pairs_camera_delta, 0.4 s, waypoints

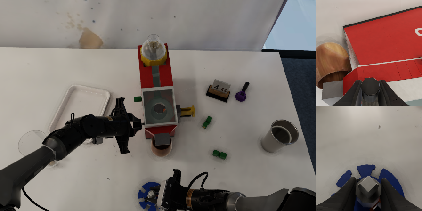R -16 279 758, -80 12 59, 25 -83 50, 26. L -71 61 780, 52 3 85, -10 -99 9, 19. Camera 854, 1 -50 -86

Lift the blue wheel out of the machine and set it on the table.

R: position x=+0 y=+1 z=+0 grip=-8 | L: position x=+0 y=-1 z=-4 rotation rx=+0.4 ry=+0.5 rz=+0.2 grip=-2
